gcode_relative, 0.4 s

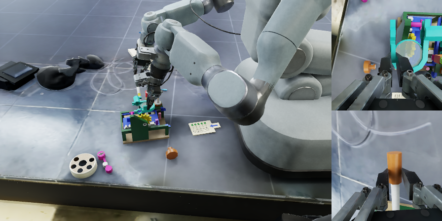R 497 -280 112, 29 4 -96, -95 -15 -29, 22. L 423 86 219, 27 6 -96, 22 -98 1, 8. Camera 368 863 873, -1 -76 -65, -100 2 0

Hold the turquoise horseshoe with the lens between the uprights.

T1 G91 G1 X0.0 Y0.0 Z0.0 A0.0 B0.0 C0.0 S0.0
T2 G91 G1 X-2.7 Y-36.4 Z-14.2 A-0.3 B0.9 C-1.7 S0.0
